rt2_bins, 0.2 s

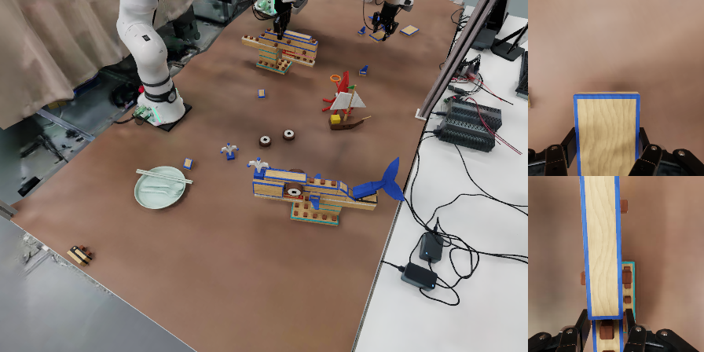R 277 19 173, 1 0 -100, 3 -100 0, 42. L 652 427 60, -5 -4 -100, 90 -44 -3, 64. Camera 838 -1160 901, -28 50 -82, 88 48 -1

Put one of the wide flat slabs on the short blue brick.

0 128 128 128 128 128 128 135 116 113 149 117 147 147 185
